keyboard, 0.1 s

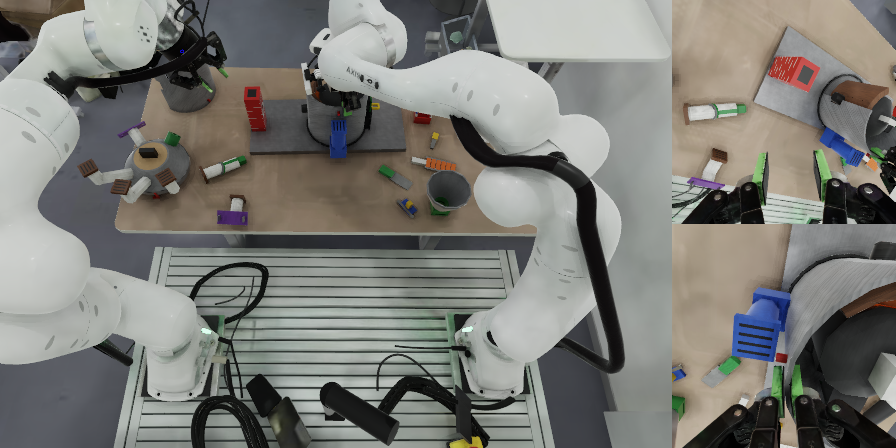R 44 838 726, 1 100 0, -29 0 96, 5. L -263 708 696, 29 93 22, 78 -37 51, 40. Camera 1009, 2 91 43, 100 -2 0

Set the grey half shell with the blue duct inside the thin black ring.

R> r3 x5 L> x1
